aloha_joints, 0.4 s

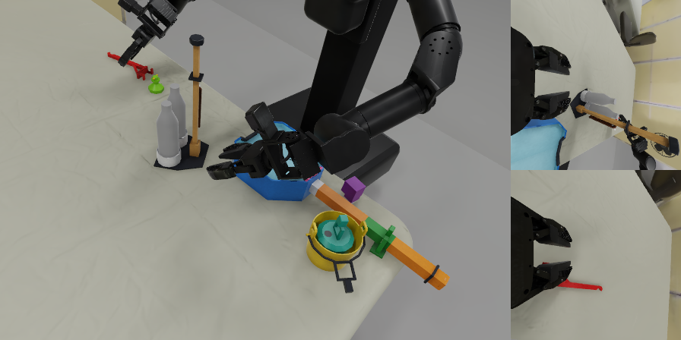R joints -1 -48 11 -93 -97 11 -58, 458 -499 84, 45 -39 -80, -78 -61 -14, 36. L joints -62 51 -81 -68 50 1 -47, 562 186 191, 29 -77 -57, -94 -35 0, 42. Camera 989 687 865, -52 -46 -72, -75 65 13
[-1.082, 0.886, -1.405, -1.182, 0.870, 0.012, -0.819, 0.51, -0.010, -0.832, 0.194, -1.618, -1.699, 0.200, -1.004, 0.43]

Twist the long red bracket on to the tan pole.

[-1.082, 0.886, -1.405, -1.182, 0.870, 0.012, -0.819, 0.52, -0.057, -0.828, 0.161, -1.499, -1.783, 0.226, -1.094, 0.45]
